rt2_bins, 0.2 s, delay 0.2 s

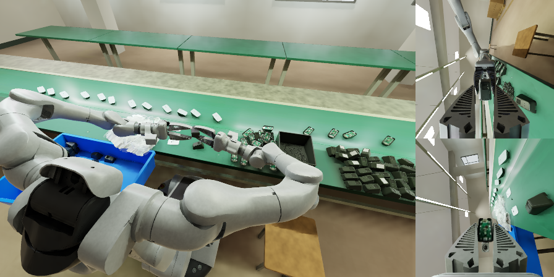R 499 -34 166, 19 98 3, -14 5 -99, 45. L 473 0 173, 30 -95 -9, -12 6 -99, 55. Camera -82 -273 751, 67 21 -71, 30 -95 1

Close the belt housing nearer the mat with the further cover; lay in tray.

0 128 128 128 128 128 128 169 128 126 128 128 128 128 136
